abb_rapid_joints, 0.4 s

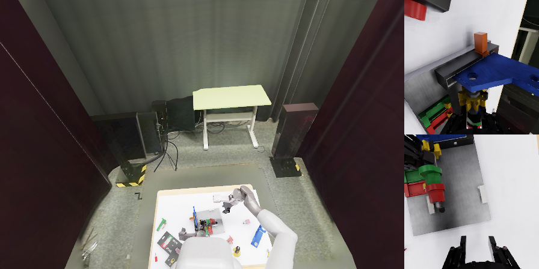R joints 48 35 -67 -65 2 20 59, 474 -152 82, 5 37 -93, 100 -9 2, 35. L joints 3 5 45 -92 -107 -39 31, 394 -6 63, 71 -16 -69, 71 9 70, 20. Camera -55 -9 1386, 71 -2 -71, -6 -100 -3
T_ROB_R: MoveAbsJ [47.9,34.8,-66.7,-65.2,1.6,20.2,59.3], vmax, fine, tool0;
T_ROB_R: g_MoveTo 35.1;
T_ROB_L: MoveAbsJ [3.2,5.4,45.1,-92.0,-107.2,-39.4,31.5], vmax, fine, tool0;
T_ROB_L: g_MoveTo 19.7;

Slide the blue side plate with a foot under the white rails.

T_ROB_R: MoveAbsJ [47.9,34.7,-66.7,-64.9,1.5,20.2,59.3], vmax, fine, tool0;
T_ROB_R: g_MoveTo 35.9;
T_ROB_L: MoveAbsJ [3.4,6.4,44.8,-92.7,-107.7,-39.4,31.5], vmax, fine, tool0;
T_ROB_L: g_MoveTo 0.0;
